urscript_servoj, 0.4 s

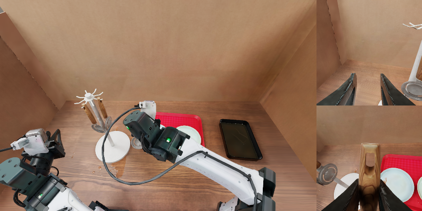R joints 62 92 96 -39 38 37, 300 86 356, 85 26 -45, 18 -96 -21, 24. L joints 65 40 42 -5 51 3, 222 413 359, 97 24 -4, 24 -97 0, 33. Camera -54 8 808, 69 2 -72, 2 -100 -1
servoj([1.0833, 1.6129, 1.6796, -0.6841, 0.6672, 0.6507]) # right
rq_move(190) # right
servoj([1.1297, 0.6964, 0.7270, -0.0787, 0.8876, 0.0445]) # left
rq_move(166) # left

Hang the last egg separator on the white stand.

servoj([1.1840, 1.7274, 1.7712, -0.5765, 0.7154, 0.4978]) # right
rq_move(199) # right
